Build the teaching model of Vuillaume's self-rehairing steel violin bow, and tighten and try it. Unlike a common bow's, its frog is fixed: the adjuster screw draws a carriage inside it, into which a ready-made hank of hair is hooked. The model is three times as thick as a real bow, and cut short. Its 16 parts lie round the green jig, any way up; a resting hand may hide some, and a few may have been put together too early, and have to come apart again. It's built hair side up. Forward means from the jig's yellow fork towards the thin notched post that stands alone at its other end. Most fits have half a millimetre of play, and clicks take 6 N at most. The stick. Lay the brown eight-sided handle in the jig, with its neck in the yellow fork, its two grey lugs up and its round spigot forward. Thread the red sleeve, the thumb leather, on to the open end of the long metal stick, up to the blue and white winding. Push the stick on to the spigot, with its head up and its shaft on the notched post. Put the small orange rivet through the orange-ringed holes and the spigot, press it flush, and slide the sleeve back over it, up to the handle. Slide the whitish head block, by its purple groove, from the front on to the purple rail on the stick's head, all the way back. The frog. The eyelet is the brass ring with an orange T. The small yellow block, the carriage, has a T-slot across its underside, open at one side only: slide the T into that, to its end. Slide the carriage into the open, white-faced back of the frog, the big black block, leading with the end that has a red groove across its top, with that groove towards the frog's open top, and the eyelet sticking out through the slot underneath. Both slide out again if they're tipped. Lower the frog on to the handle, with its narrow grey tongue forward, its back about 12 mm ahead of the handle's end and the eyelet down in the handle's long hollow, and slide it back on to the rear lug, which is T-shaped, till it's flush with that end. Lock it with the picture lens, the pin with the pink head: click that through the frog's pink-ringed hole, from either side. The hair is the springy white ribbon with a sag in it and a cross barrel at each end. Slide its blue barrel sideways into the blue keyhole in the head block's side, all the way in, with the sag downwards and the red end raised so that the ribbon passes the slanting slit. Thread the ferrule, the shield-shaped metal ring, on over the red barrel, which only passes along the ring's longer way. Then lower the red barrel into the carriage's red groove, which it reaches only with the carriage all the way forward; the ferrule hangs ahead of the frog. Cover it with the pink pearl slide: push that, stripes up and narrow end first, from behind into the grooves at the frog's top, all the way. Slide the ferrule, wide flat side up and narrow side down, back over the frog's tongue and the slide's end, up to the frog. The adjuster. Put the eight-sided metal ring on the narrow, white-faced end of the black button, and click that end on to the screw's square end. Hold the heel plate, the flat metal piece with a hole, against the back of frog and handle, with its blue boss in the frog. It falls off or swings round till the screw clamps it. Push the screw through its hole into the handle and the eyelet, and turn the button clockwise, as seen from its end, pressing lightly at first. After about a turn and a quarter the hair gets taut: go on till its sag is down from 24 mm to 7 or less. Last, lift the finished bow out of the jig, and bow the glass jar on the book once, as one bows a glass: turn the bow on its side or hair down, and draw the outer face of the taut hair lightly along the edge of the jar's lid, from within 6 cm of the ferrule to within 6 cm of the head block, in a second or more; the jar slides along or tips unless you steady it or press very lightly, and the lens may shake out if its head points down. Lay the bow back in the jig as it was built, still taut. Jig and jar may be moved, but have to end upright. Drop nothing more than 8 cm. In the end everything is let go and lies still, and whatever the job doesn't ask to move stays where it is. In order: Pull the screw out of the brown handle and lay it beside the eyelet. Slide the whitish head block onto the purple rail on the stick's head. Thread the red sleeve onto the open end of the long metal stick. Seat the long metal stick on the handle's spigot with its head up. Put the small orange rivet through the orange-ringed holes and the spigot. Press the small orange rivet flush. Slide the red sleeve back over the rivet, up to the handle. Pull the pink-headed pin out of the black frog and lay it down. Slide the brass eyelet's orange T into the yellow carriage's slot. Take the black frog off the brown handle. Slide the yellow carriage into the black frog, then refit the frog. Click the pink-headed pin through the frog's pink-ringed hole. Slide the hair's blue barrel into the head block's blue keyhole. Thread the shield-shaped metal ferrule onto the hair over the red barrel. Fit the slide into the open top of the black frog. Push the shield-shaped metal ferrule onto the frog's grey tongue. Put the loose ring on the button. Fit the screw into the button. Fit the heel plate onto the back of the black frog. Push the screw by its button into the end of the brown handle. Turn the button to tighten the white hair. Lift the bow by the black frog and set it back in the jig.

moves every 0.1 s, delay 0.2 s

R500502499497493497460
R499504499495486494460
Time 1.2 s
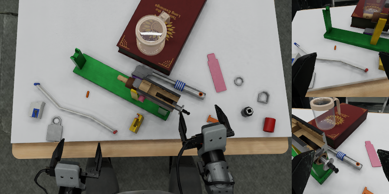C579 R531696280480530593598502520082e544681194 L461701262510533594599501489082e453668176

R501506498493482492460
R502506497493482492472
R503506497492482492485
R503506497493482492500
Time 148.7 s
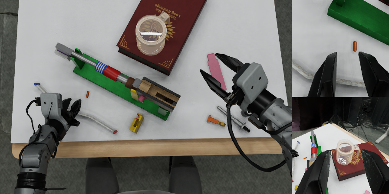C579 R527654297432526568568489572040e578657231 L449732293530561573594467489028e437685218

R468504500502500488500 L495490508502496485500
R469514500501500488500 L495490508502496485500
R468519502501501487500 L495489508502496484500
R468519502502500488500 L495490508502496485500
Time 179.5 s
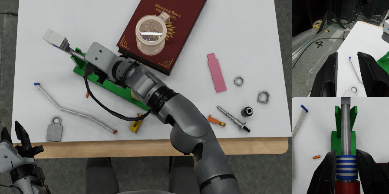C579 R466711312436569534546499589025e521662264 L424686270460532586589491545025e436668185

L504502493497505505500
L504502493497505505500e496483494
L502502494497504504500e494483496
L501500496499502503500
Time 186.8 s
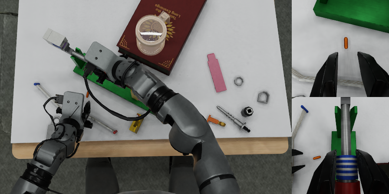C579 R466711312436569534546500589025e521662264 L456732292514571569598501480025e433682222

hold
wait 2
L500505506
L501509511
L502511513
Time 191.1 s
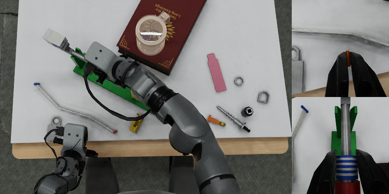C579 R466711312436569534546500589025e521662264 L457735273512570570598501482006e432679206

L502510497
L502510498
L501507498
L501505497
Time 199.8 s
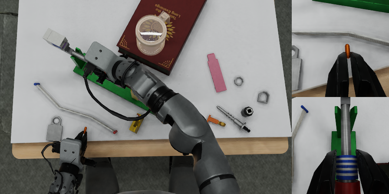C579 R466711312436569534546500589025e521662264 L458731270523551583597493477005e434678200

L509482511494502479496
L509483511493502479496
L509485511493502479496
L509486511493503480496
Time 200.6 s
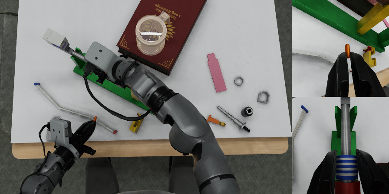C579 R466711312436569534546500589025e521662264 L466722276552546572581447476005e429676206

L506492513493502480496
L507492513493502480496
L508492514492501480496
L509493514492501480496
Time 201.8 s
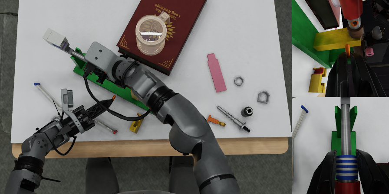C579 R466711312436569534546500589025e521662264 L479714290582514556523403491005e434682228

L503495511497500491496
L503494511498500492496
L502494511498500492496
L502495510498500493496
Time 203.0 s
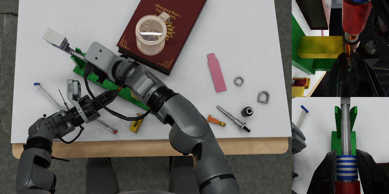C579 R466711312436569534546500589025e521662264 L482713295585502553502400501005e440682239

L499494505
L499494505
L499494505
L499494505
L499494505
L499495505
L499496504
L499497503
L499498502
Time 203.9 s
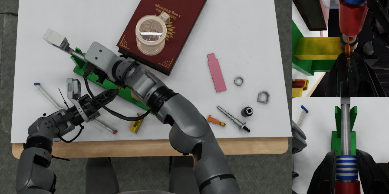C579 R466711312436569534546500589025e521662264 L482712296585501553501400500005e440681240

L499498502
L499498502
L499498502
L499498502
L499498502
L499498502
L499499502
L500498502
L499499502
R501500500 L500498503
L500498504
L500498504
L500498504
L501498502
L501499501
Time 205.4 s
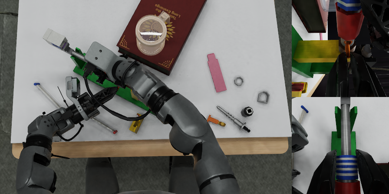C579 R466711312436569534546499589025e521662264 L482712297584501554501400500005e441681240

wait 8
L501499503
L503499505
L502501506
L502501506
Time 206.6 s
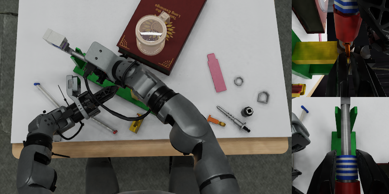C579 R466711312435568534546499589025e521662264 L482711298585500553501400499005e441681241

L501501503
hold
hold
hold
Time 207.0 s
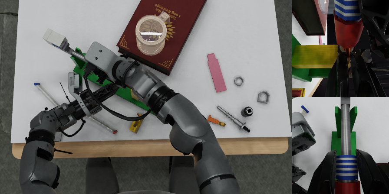C579 R466711312435568534546500589025e521662264 L483711299585501553501400500005e442680243

L500501502
L501501504
L501501503
hold
hold
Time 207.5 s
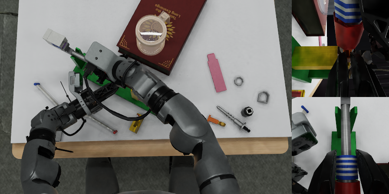C579 R466711312435568534546500589025e521662264 L484711300585500553501400500005e443680244

hold
L499501500500499501514
L500501500500499501510
L500499500500500500506
L499498501
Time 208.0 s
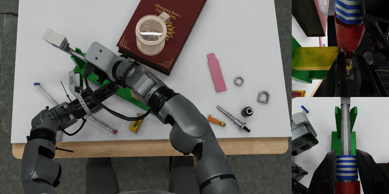C579 R466711312435568534546500589025e521662264 L484712300585501553502400500015e443680244

L498499501
hold
L494501496
L491502492
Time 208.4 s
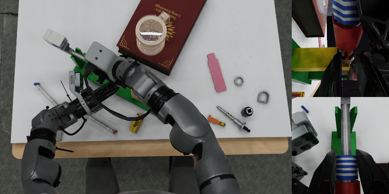C579 R466711312435568534546500589025e521662264 L484711300584500554501400499015e443680244

L490501491
L494499495
L494499496
L493500495
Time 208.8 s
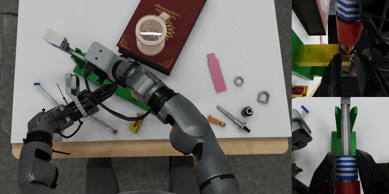C579 R466711312435568534546500589025e521662264 L481712298584501554501400500015e441680243

L492500494
L492500494
L492500495
L494500496
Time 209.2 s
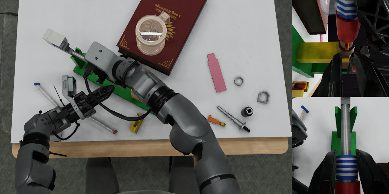C579 R466711312435568534546500589025e521662264 L479711297584501554501400500015e440680242

L497501497
L498502498
L498501499
L498501499
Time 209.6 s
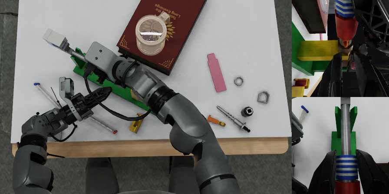C579 R466711312435568534546500589025e521662264 L478711296584500554501400499015e439680241

L498501499
L498501499
L498501499
L498501499
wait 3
R500500500500500500520
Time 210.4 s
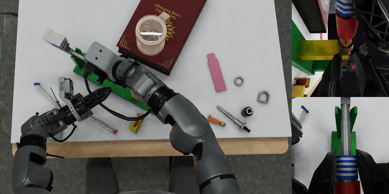C579 R466711312435569534546500589025e521662264 L477711296584501554501400500015e439680241

R500500500500500500520
R500500500500500500516
R501500500
hold
hold
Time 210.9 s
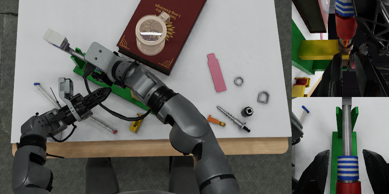C579 R465711312435568533546500589044e521662264 L477711296584501554501400500015e439680241

R502501501
R503501502
R502501501
R502501501
R502501501
R502501501
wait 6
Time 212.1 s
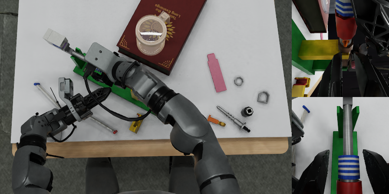C579 R466711312435568533546500589044e523663265 L477711296584501554501400500015e439680241

hold
R506494498
R511488495
R513483491
R508480487
R511479496504505499500
R514477505508511498500
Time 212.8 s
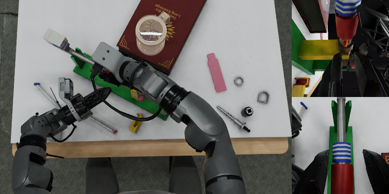C579 R472707310437569534546499589044e531664265 L477711296584501554501400500015e439680241

R518477509511515497500
R522477511512517497500
R526477509513517497500
R529476509513518498500
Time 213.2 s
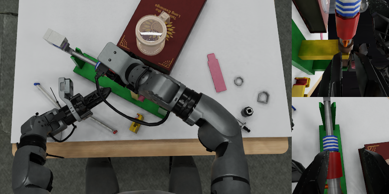C579 R479701312447567552559486579044e537665265 L477711296584501554501400500015e439680241

R533477507514518499500
R536477506514518500500
R538477505514517500500
R538478503514516501500
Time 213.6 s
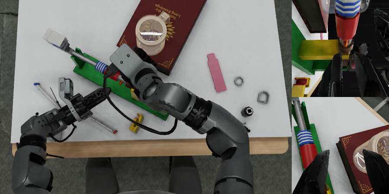C579 R491696314464560572574472561044e543669261 L477711296584501554501400500015e439680241

R528483502510511501500
R528484500510511502500
R533484499510512502500
R534486498510512502500
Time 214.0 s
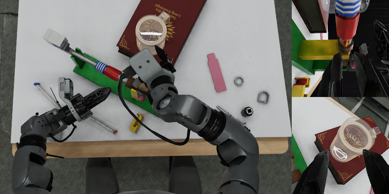C579 R502691314476550583582465545044e549673256 L477711296584501554501400500015e439680241

R534484498510511503500
R537485497511511503500
R540485496511512503500
R539484495511512504500
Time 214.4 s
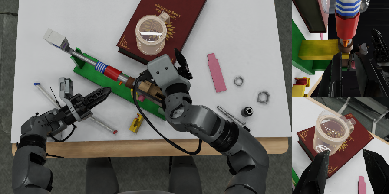C579 R513689312486543589587463532044e554675251 L477711296584501554501400500015e439680241

R539484493511512505500
R541485492510511505500
R527487496508507504500
R526488495507507504500
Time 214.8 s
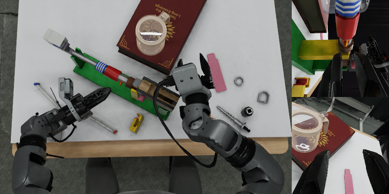C579 R527686309497534594592463516044e562676242 L477711296584501554501400500015e439680241

R532490491507508505500
R541491487507510505500
R527489493507506504500
R525488492507506504500
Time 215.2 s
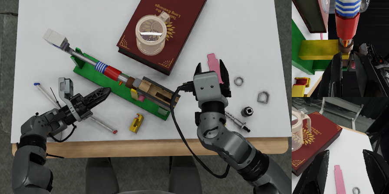C579 R540685305506529596595468503044e568675232 L477711296584501554501400500015e439680241

R531491488506507505500
R539493483506509506500
R526490491506506504500
R525489489505505504500
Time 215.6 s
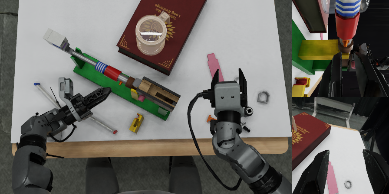C579 R550685300513526596596474494044e571672222 L477711296584501554501400500015e439680241

R528493483504506505500
R535496476503508507500
R523493486504505506500
R519494483503505506500
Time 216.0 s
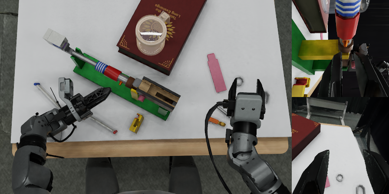C579 R560684293519525595597480486044e573669212 L477711296584501554501400500015e439680241

R520498475501506508500
R524502467499508510500e496479464
R516496480501505506500e499483479
R506498479500505506500
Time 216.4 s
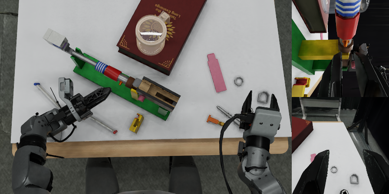C579 R566685286523527594597488479044e572665203 L477711296584501554501400500015e439680241

R500504470498506507500
R498508461496507509500
R498503476499504505500
R498498491 L498491502507500503500
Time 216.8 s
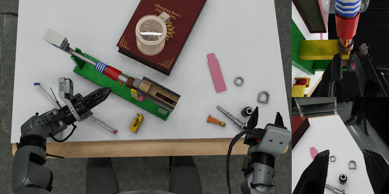C579 R569687276527532591596497472044e570661195 L477711296584501554501400500015e439680240

R499498498 L497482503514501506500
R500500497 L498476505516502506500
R500501497e504492501 L501476505514503504500
R500501497e505491502 L501481503510503503500
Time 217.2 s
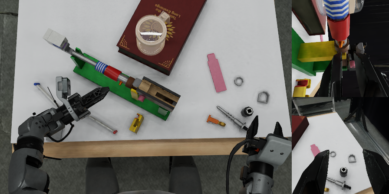C579 R568687273529532590595501470044e568659191 L476708296585500553505401491015e437679239

R501502496 L500485502508502503500
R503504494 L500488502506502503500
R503504495 L500490502505502502500
R502504495 L500493501504501502500
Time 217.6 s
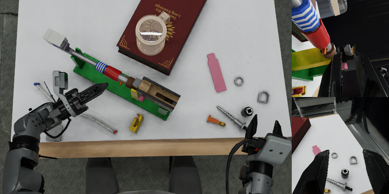C579 R567686274527531591596501471044e569658192 L476702297586496550508402479015e435678238

R502504495 L501492501506504505540
R502504495 L501491502508507508540
R502504496e504492502 L501493501508509510529
R502504496e504492502 L501498500505506507510
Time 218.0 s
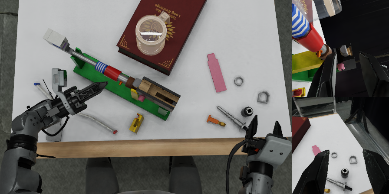C579 R567686273528531591596501471044e569657192 L476699298588496547510404474039e434677239

R503504495 L499502499502502504500
R503504494497502500500 L499501500
R503504495
R502503496
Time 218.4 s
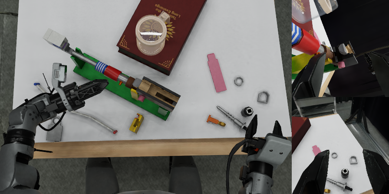C579 R567686273528531591596501471044e570656192 L477698297591500541514406468058e433675241

R501503496
R501502496
R501502496
R501502496
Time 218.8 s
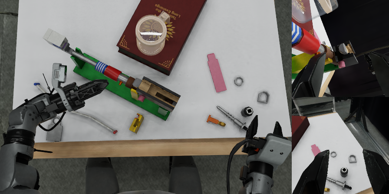C579 R568686273528532590595501470044e570656193 L477698297591500541515407468058e433675241

R501502496
R501502496
R501502496
R501501498
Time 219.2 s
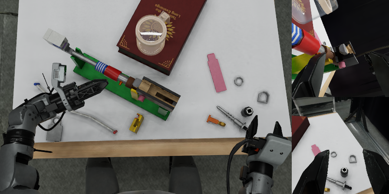C579 R568686273528533590595501470044e570656192 L477698298591500541515407467058e433675241

hold
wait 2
L501497501504505505500
L502493501508509510500
L503494500510512514500
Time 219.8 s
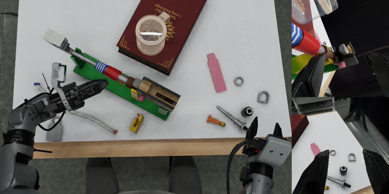C579 R568687272529533590595500470044e570656192 L477697298592501540516408465058e433674242

L503497498509513515500
L504496498510514515500
L503497498510514515500
L503498499510514515500
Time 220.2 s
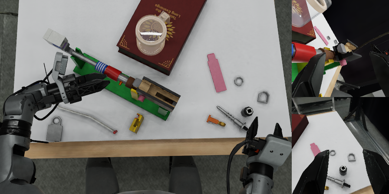C579 R568687272529533590595500470044e570655192 L478694299596512526524417450058e433669246

L503499499510514515500
L502500500510513516500
L501501500510513516500
L501501500510513515500
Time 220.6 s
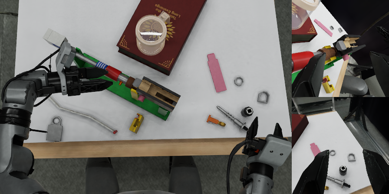C579 R568687272529533590595500470044e570655192 L479692299596525513528428436058e433665250

L502501500511513515500
L502502500511513515500
L504502500511514515500
L504502500511514515500
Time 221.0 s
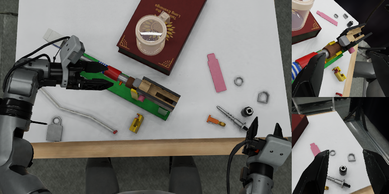C579 R568687272529533590595500470044e570655192 L479692299590543502528445421058e435660254

L504503500511514515500
L504503500511514515500
L505503501511514515500
L504504501511515515500
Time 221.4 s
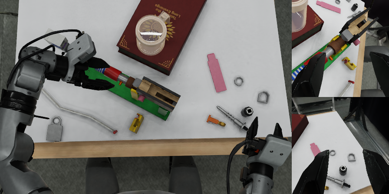C579 R568687272529533590595500470044e570655192 L480692299581559495522462410058e437656257

L504505501511515515500
L503506502511514515500
L504506502511514515500e507487507
L504506502511514515500e507487507
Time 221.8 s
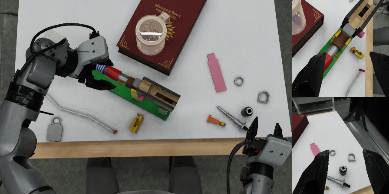C579 R568687272529533590595500470044e570655192 L481693299568573491511477403058e439653259

L503508501511514515500
L503509502511514515500
L503508503512514515500
L503508504512514515500
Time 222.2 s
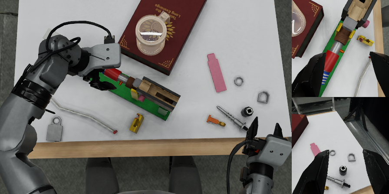C579 R568687272529533590595500470044e570655192 L482696300552585491497491400058e441650261

L503508504512514515500
L503509504512514515500
L503509505512514515500
L503509505512513515500
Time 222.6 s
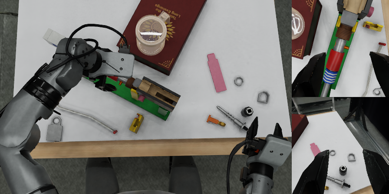C579 R568687272529533590595500470044e570655192 L483699300536593495480503402058e443649262

L502508505511512513500
L501507504509509511500
L501506505508508509500
L502506505508508509500
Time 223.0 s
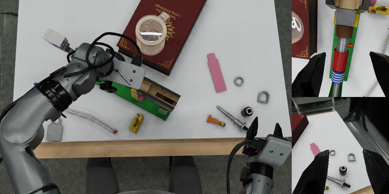C579 R568687272529533590595500470044e570655192 L483702300521598502464510407058e446648264

L501506506509508510500
L501503505507506508500
L500500505504503504500
L501498505
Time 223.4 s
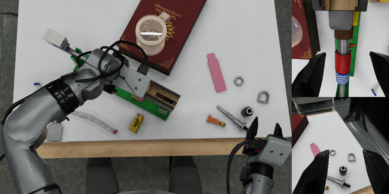C579 R568687272529533590595500470044e570655192 L484705301513599507455512412058e447648264

L501498505
L501497504
L500497505
L500497505
